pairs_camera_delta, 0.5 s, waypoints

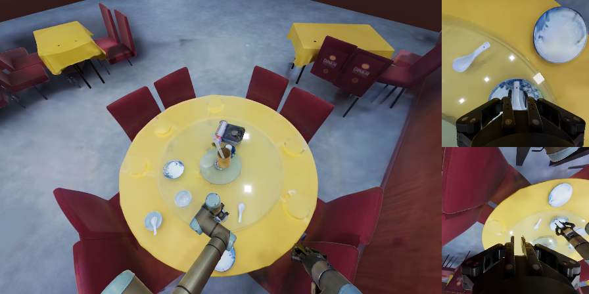R 328 419 704, 2 10 99, -100 -4 2, 19. L -29 441 1085, 3 58 82, -69 60 -40, 30. Camera 1224, 0 -55 -83

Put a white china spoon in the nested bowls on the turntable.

R: grip=+1 | L: position x=+0 y=+4 z=+7 rotation rx=-0.1 ry=+0.1 rz=+0.1 grip=+1
